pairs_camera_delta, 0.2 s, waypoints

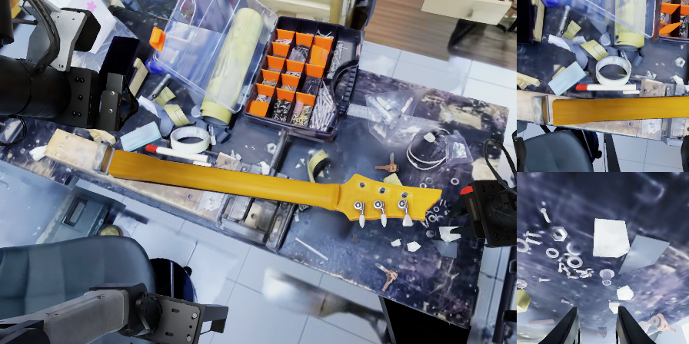R 345 89 633, -25 32 91, 9 95 -31, 24. L -220 -99 498, 20 -10 98, 97 18 -18, 98. Camera 721, -10 -35 -93

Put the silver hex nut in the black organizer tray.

R: position x=-6 y=+10 z=+10 rotation rx=-2.3 ry=-0.7 rz=+2.3 grip=-1
